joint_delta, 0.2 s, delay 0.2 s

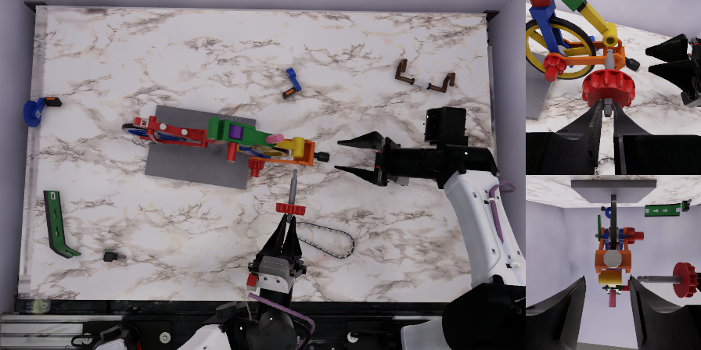R joints -4 114 84 -54 -55 95, 398 -172 141, 12 81 -57, -99 14 -2, 46. L joints -73 100 50 49 -66 -19, 269 -54 183, 99 -13 -1, -12 -95 30, 8. Camera 301 0 853, 8 -1 -100, 0 -100 1

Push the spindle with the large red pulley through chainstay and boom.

R503497497498502504501 L500500500500500500492
